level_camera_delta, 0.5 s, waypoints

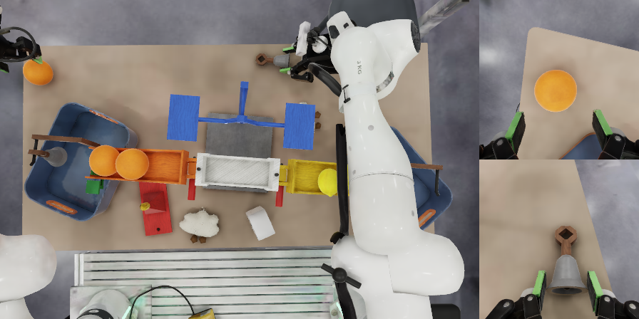R 148 902 316, -69 72 9, 13 0 99, 49. L -552 831 277, 0 100 -1, 97 0 26, 80. Camera 931, 2 100 3, 100 -2 0

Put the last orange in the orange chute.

R591479473500506500460 L496560500500500500501
